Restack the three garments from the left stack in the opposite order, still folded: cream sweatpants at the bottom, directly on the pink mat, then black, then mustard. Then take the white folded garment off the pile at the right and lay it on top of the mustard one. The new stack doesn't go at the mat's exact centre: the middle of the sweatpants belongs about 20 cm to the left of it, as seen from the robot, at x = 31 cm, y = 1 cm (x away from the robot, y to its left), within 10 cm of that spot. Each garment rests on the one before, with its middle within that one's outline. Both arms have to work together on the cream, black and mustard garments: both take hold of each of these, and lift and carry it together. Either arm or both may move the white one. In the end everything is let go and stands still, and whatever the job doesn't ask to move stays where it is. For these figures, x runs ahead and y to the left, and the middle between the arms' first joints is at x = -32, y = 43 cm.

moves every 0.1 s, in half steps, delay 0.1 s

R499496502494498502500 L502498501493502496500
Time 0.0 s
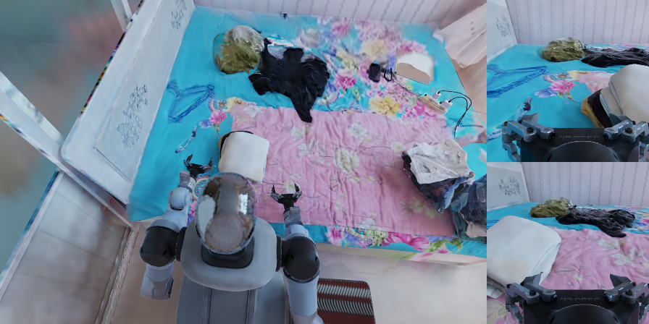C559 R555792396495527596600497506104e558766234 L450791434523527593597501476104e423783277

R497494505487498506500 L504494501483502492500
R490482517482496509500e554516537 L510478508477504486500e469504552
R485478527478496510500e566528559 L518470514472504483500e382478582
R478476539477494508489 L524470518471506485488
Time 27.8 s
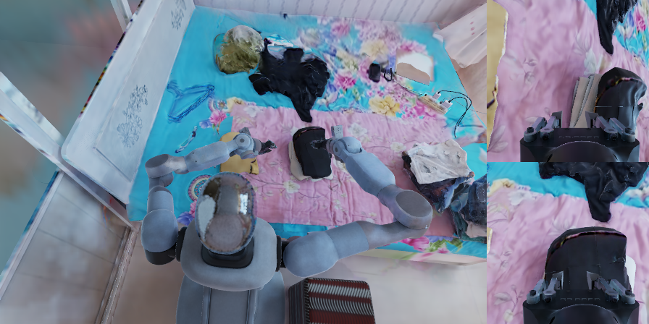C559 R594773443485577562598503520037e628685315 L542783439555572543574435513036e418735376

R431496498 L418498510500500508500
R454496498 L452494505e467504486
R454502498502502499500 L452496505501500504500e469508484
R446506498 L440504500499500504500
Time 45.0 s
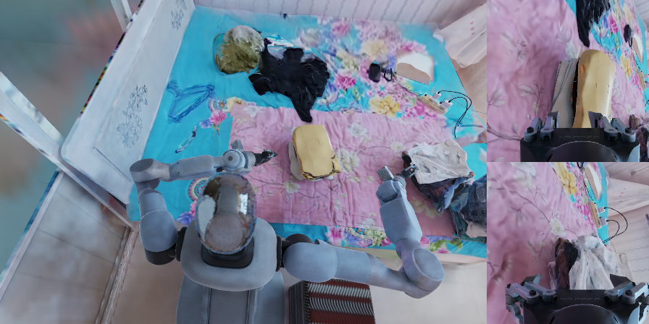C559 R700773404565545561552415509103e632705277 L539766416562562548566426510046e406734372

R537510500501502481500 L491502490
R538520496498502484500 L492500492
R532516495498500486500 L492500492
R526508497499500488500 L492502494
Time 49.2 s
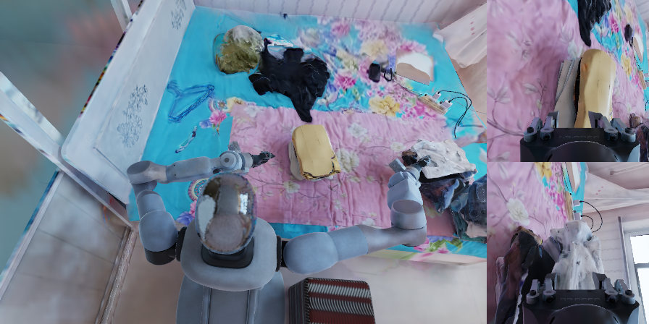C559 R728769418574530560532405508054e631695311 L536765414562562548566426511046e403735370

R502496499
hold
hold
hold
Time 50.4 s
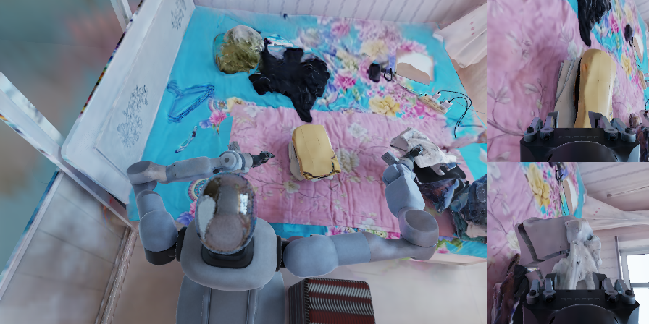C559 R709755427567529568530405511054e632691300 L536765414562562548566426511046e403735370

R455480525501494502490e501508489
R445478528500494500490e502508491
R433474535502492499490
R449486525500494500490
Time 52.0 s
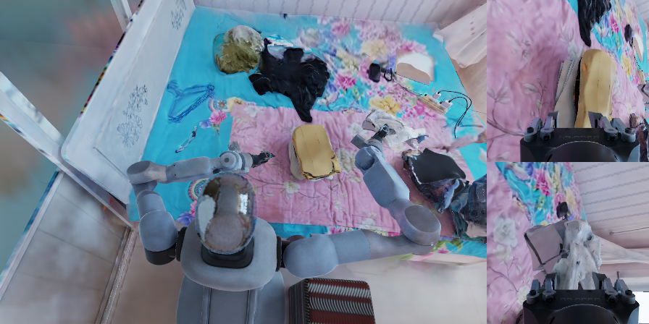C559 R667742447555530578529406516054e631688304 L536765414562562548566426511046e403735370

R448492521499494498490
R441492520500494500490
R423486530500490500490
R447490519500494500490
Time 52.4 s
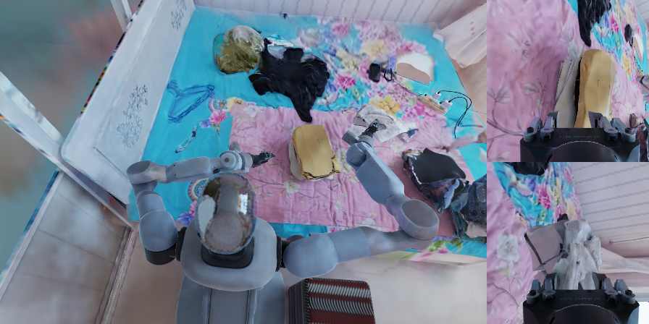C559 R656740451552530580528406517054e630686308 L536765414562562548566426511046e403735370

R448494516500494500490
R438492517501494498490
R421490524501490498490
R443494518500492500490
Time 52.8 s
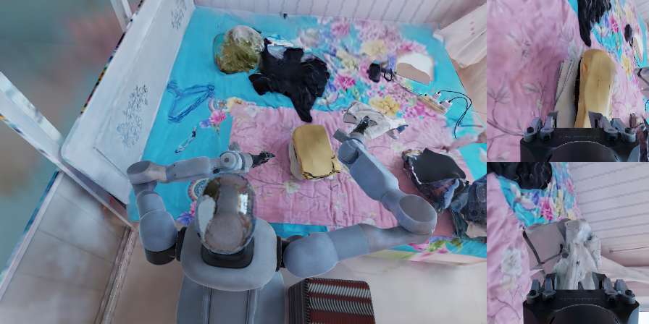C559 R646739454549530582527405518054e629684311 L536765414562562548566426511046e403735370

R447496511500494500490
R436496509500494500490e489476520
R418494512500490500490e487472527
R444490509501492498490
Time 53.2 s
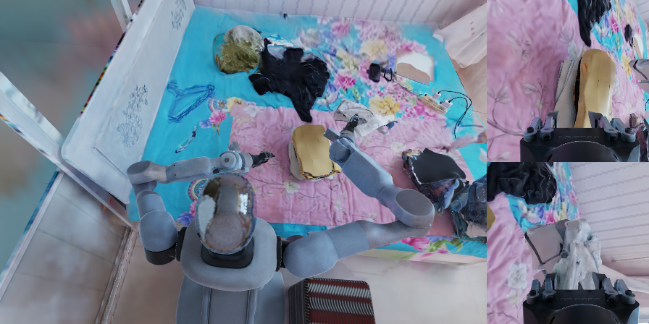C559 R632738457544530584527406520054e628682314 L536765414562562548566426511046e403735370

R448494500501492498490
R438500492499490498490
R421498493500488500490
R447494496500492500490e487468514
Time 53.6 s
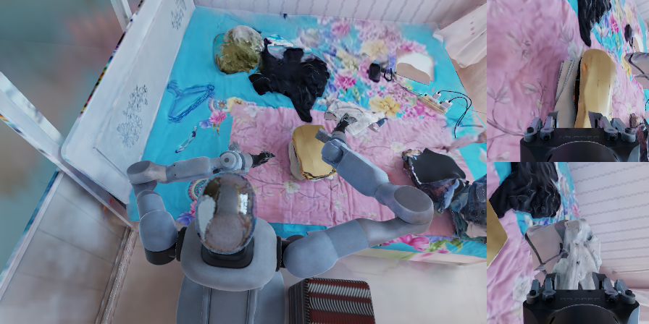C559 R623738456540530586525406521054e627679316 L536765414562562548566426511046e403735370

R453506486499494498490e490474509
R447512473501494498490
R435522468500492500490
R442530464500494500490
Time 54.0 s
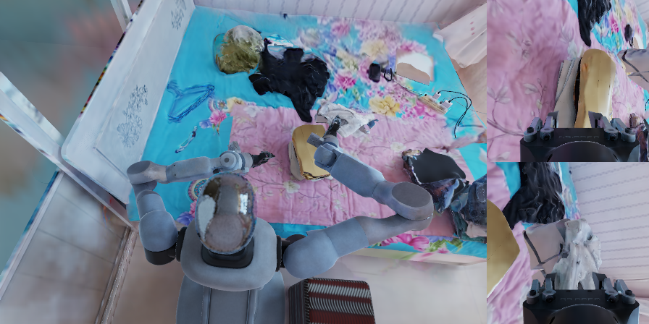C559 R612740452537530588524406522054e625675318 L536765414562562548566426511046e403735370

R450540462
R453544463e486488525
R454548463e485492529
R454548463
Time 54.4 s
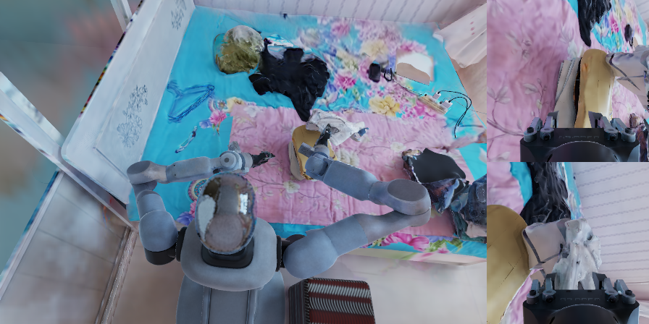C559 R602748444536529589524405521054e624675321 L536765414562562548566426511046e403735370

R457546466
R457548466
R456550467e478498548
R462550469e470488550
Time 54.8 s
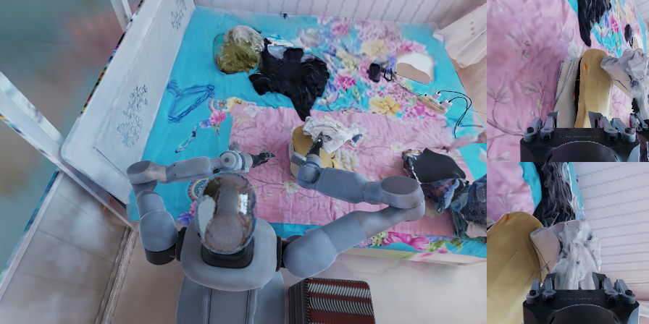C559 R595756438536528589524405521054e622677327 L536765414562562548566426511046e403735370

R462552469
R466558466
R466556468e472506547
R475548476e466496551
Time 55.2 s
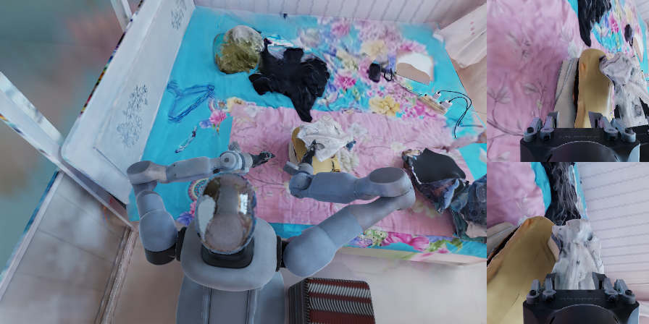C559 R589764433535528589524405521053e618678335 L536765414562562548566426511046e403735370

R481540483
R487540483
R490534486e471498537
R489526491e465490539
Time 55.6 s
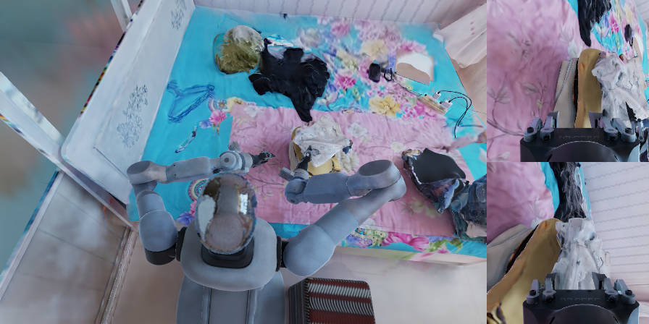C559 R585772430535529589525406522053e613679342 L536765414562562548566426511046e403735370

R493514496
R496512495
R496518493e477496523
R494520493e473496528
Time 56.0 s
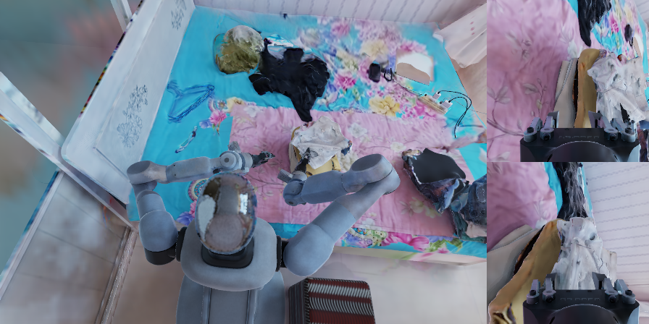C559 R584773429535529589524405521053e609678346 L536765414562562548566426511046e403735370

R495518495
R498516494
R498514494
R499508496e490496509
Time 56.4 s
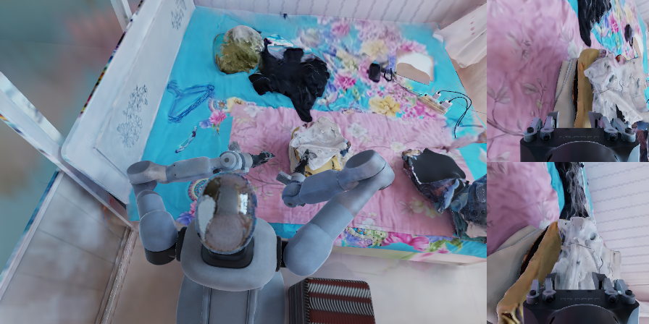C559 R584775428535529589524405521053e606678350 L536765414562562548566426511046e403735370

R499506498e491496507
hold
hold
hold
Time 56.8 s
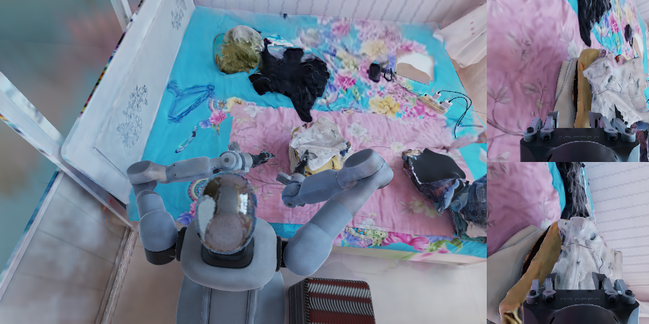C559 R583776428535529589524405522053e605677351 L536765414562562548566426511046e403735370

hold
R501500498500500500535
R499496498500500500535
R496492495500500500530
R495490489500500500511e489482505
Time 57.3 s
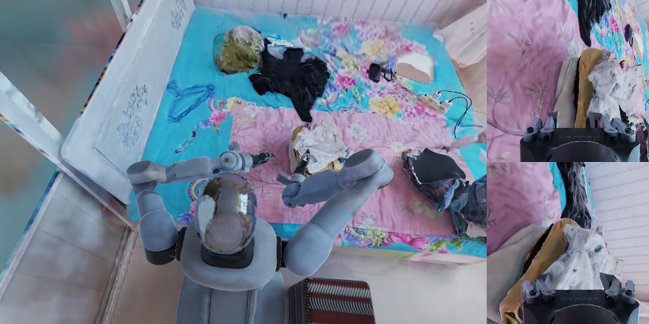C559 R583776428535530589524405522085e605677350 L536765414562562548566426511046e403735370

R486482464e490482503
R476476444
R477482448
R482470443
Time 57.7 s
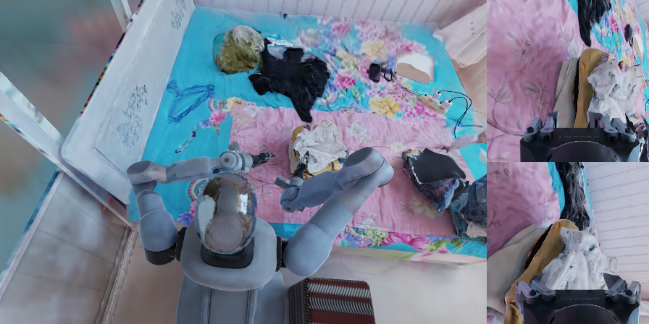C559 R580773420535530589524405522087e607675347 L536765414562562548566426511046e403735370

R485452431
R490426441e580498399
R499404459
R494430485
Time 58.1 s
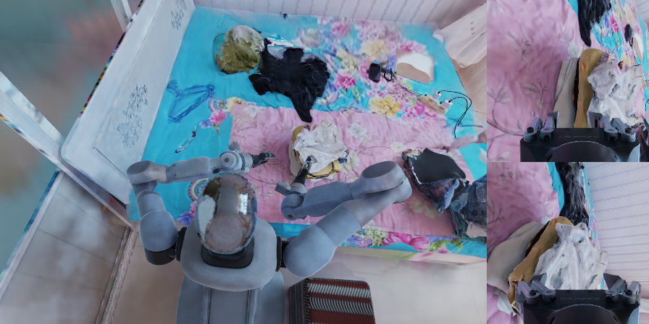C559 R580762409535530588523406523087e615675337 L536765414562562548566426511046e403735370

R496474495e493472491
Re489484507
hold
hold
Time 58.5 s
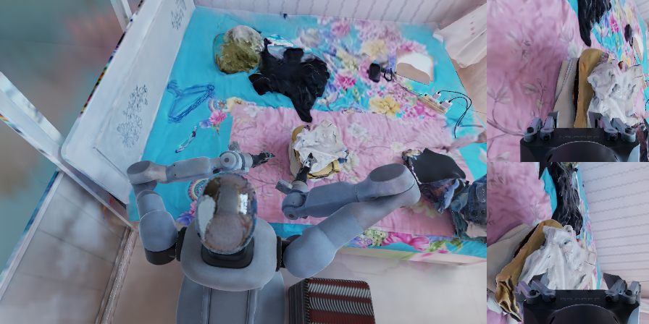C559 R579756408535530589523405522087e616670332 L536765414562562548566426511046e403735370

hold
hold
hold
hold
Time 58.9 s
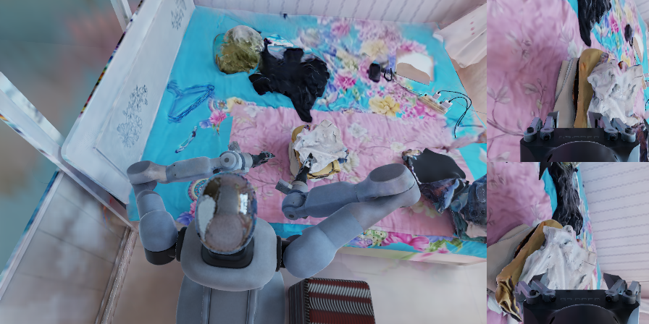C559 R579756408535530589523405522087e616670332 L536765414562562548566426511046e403735370

hold
hold
hold
hold
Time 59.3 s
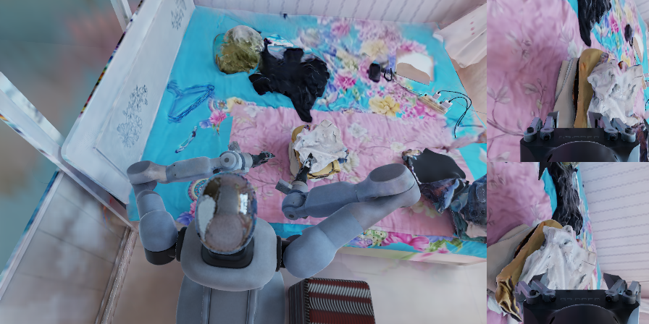C559 R579756408535530589524405522087e616669332 L536765414562562548566426511046e403735370

hold
hold
hold
hold
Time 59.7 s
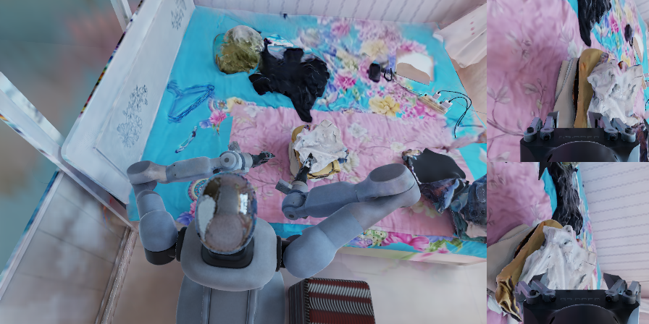C559 R579756408535530589524405522087e616669332 L536765414562562548566426511046e403735370

done
